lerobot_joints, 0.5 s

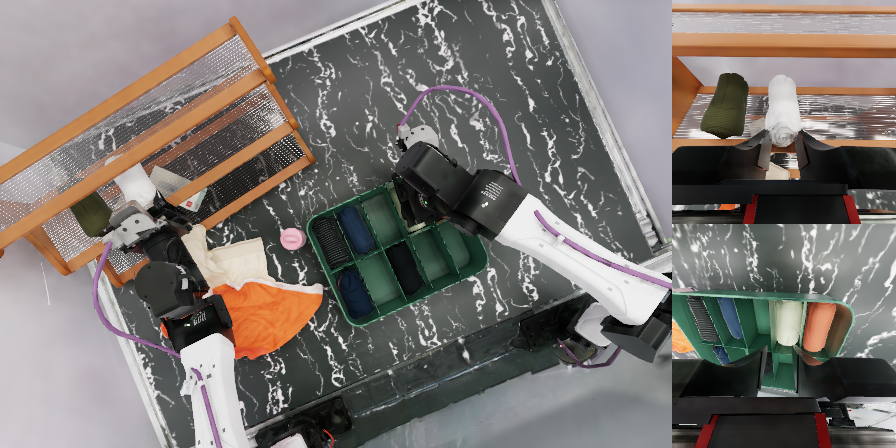R joints 32 112 98 -57 0 30, 350 -74 115, 27 15 -95, 4 -99 -15, 38. L joints 3 102 62 31 -7 0, 534 359 193, 97 19 -14, 19 -98 -1, 33. Camera 349 85 898, 3 -1 -100, -38 -92 0
{"right_j1.pos": 31.6, "right_j2.pos": 112.3, "right_j3.pos": 97.9, "right_j4.pos": -57.5, "right_j5.pos": 0.2, "right_j6.pos": 29.9, "right_grip.pos": 41, "left_j1.pos": 2.9, "left_j2.pos": 101.8, "left_j3.pos": 62.4, "left_j4.pos": 31.1, "left_j5.pos": -7.2, "left_j6.pos": -0.4, "left_grip.pos": 36}

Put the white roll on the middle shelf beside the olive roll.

{"right_j1.pos": 31.0, "right_j2.pos": 114.3, "right_j3.pos": 96.5, "right_j4.pos": -56.9, "right_j5.pos": -0.9, "right_j6.pos": 29.0, "right_grip.pos": 40, "left_j1.pos": 3.0, "left_j2.pos": 104.3, "left_j3.pos": 65.3, "left_j4.pos": 31.3, "left_j5.pos": -7.0, "left_j6.pos": -0.7, "left_grip.pos": 33}
